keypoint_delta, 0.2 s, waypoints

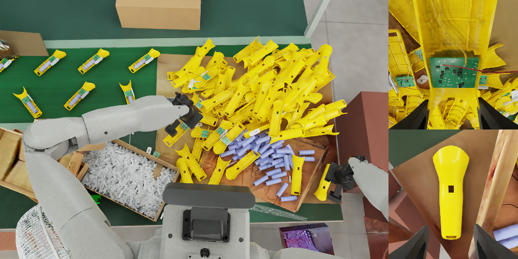R 553 1301 292, 0 100 0, -89 0 46, 45. L -6 1230 527, 19 97 18, -71 1 71, 47. Camera 1391, 0 93 36, 100 0 0

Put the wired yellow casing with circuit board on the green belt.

R502499499504500499496500503 L456503547490499491488500523
